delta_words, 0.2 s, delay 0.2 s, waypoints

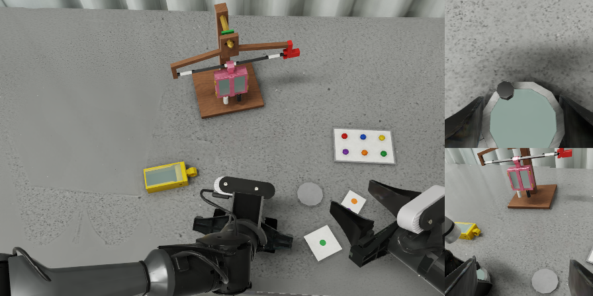R 168 556 204, -57 35 74, 82 25 52, 70. L 12 693 219, 12 87 49, 98 -2 -21, 58. Camera 715, -4 88 47, 100 4 0

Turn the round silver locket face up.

R left 8 down 3 near 5 tipnear 1 ccw 2 tipleft 1 open 1 L right 8 away 8 tipaway 3 cw 4 tipright 1 close 41
